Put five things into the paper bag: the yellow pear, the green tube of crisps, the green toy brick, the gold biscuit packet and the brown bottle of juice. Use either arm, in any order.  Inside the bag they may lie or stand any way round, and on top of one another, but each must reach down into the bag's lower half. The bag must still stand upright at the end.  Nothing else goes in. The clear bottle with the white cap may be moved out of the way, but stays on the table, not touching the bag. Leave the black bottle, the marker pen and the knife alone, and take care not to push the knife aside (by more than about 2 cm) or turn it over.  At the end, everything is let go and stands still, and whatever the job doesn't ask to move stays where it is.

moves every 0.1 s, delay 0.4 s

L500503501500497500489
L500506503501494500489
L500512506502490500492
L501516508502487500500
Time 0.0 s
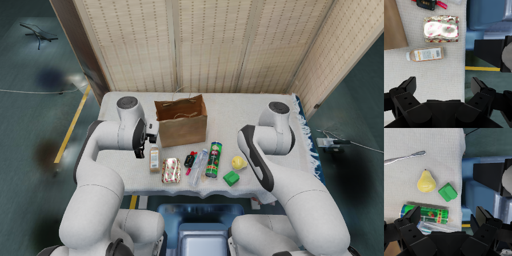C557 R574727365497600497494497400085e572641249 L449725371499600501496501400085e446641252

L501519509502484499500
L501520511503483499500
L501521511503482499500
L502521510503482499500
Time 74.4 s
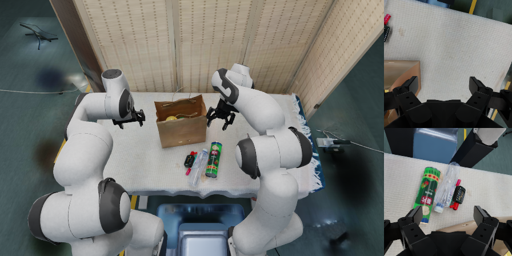C557 R536739408469582451406466502079e564647328 L432721399500600499402500481079e440634282

R507521498492501501500
R514534498490502502500
R513526500493501502500
R507519502493500501500
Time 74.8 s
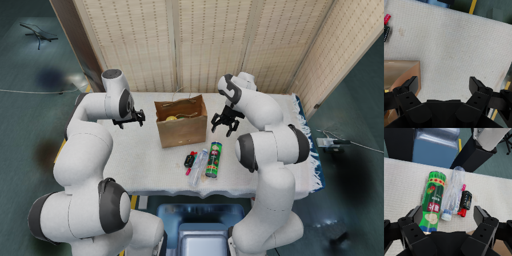C557 R542749405465575444408463508079e566651334 L432721399500600499402500481079e440634282

R503519503492501500500
R506531503491501501500
R508528503493501501500
R502515504496500500500
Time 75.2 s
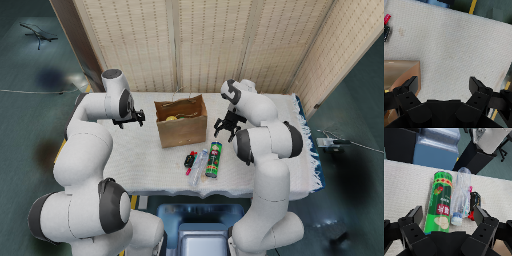C557 R546761404462568437409462513079e566659343 L432721399500600499402500481079e440634282

R496509504
R496512501498500500500
R498512500
R500508502
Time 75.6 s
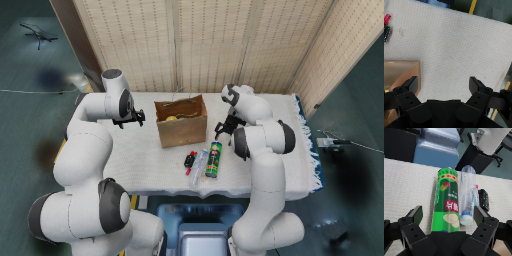C557 R548772405461560431409462518079e567669351 L432721399500600499402500481079e440634282

R499505502
R498506501499500499500
R499507501
R499507502
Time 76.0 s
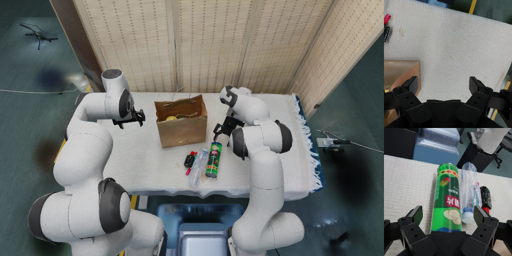C557 R547776406461559429409463519079e566673353 L432721399500600499402500481079e440634282

R499504502
hold
hold
hold
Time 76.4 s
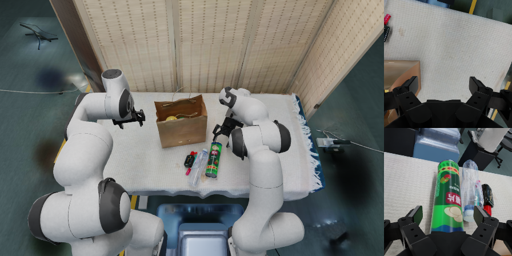C557 R546779406461559429409463519079e566674354 L432721399500600499402500481079e440634282

hold
hold
hold
R497509500499501500500
R494518501
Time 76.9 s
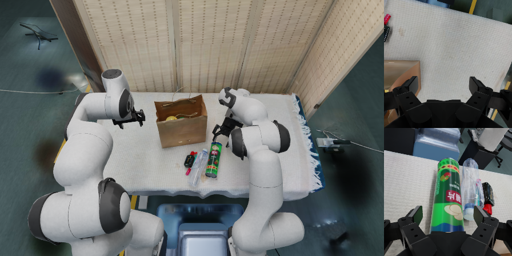C557 R546780406461559429409463519079e566675355 L432721399500600499402500481079e440634282

R492524502
R492519503
R494512503
R496509502
R497509501
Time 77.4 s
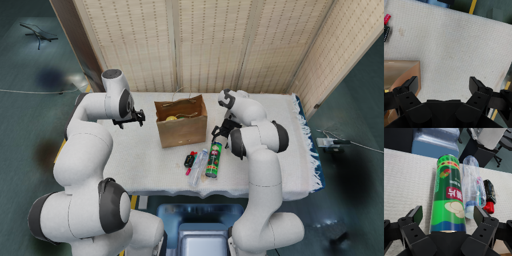C557 R545785406461558429409464521079e566678356 L432721399500600499402500481079e440634282

R498505501
R498504502
R497505501
R496508501
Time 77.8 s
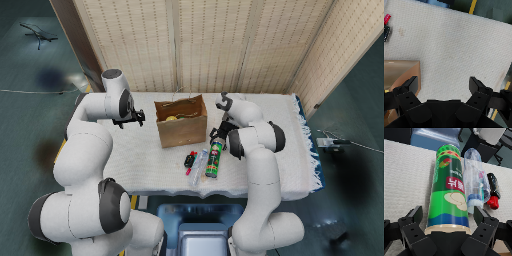C557 R543790407461558429409464520079e565682357 L432721399500600499402500481079e440634282

R496507501
R498504501500500500460
R500502501500500500460
R500501500500500500460
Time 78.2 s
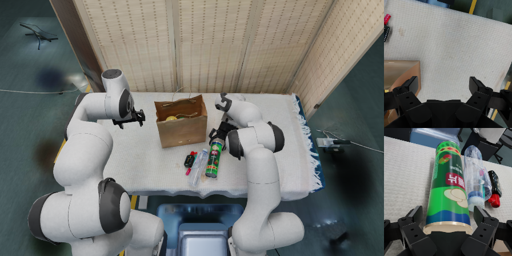C557 R542792407461558429409464520079e565683358 L432721399500600499402500481079e440634282

R500501501500500500460
R500500500500500500460
R500500500500500500460
R504494500500500500460
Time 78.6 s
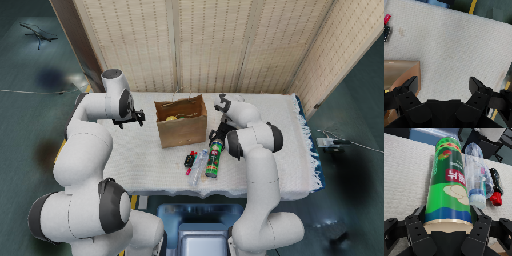C557 R541794407461558429409464520065e564684359 L432721399500600499402500481079e440634282

R509488500
R514473501502500500490
R516463502
R512452506505499500490
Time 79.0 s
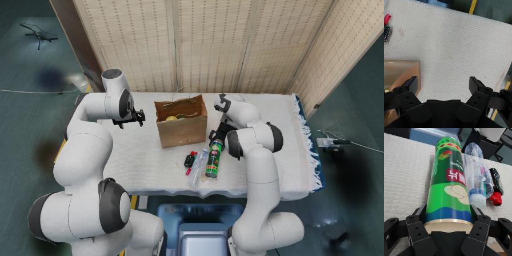C557 R541794407461558429409464520064e565684358 L432721399500600499402500481079e440634282

R508449510507499500490
R504446512510499500490
R503446511509499500490
R501448512509498499490
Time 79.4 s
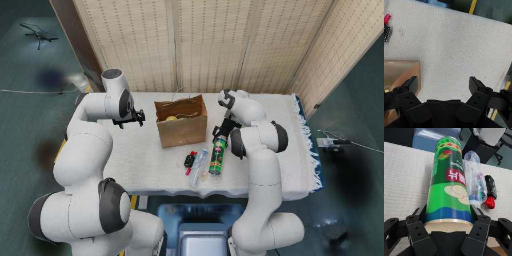C557 R546783409461560431409463519064e566677355 L432721399500600499402500481079e440634282

R499450513509498499490
R497449514510498499490
R496448514509498499490
R494449515509498498490
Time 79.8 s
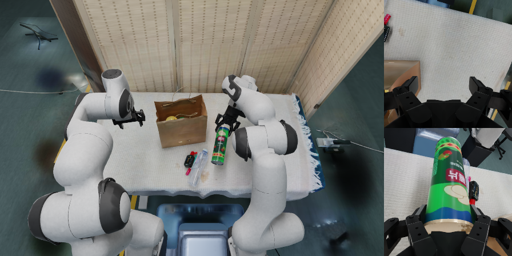C557 R548760415461569439409460513064e568665348 L432721399500600499402500481079e440634282

R491450517510498498490
R487451518511498498490
R486451517510499498490
R483453518510498497490
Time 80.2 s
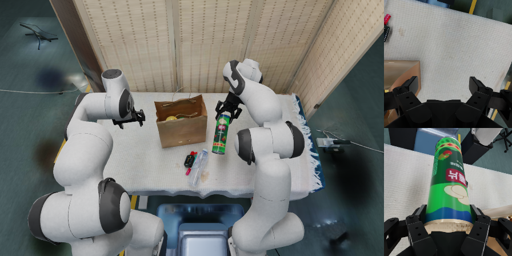C557 R546739422463578449409459504064e567658341 L432721399500600499402500481079e440634282

R481454518511498497490
R478454519511498497490
R478455520512498497490
R477459522513497496490
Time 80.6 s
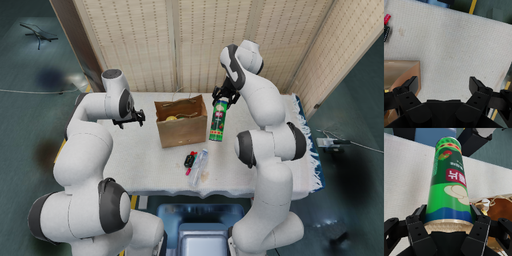C557 R540719430466586461408461496064e566654338 L432721399500600499402500481079e440634282

R475463523513497495490
R477473520512498495490
R482481518511499496490
R492492509506499498490
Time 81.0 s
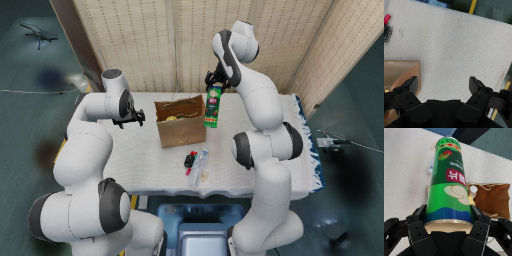C557 R530700438470592476407466486064e563654337 L432721399500600499402500481079e440634282

R499497503
R503500500
R502499501
hold
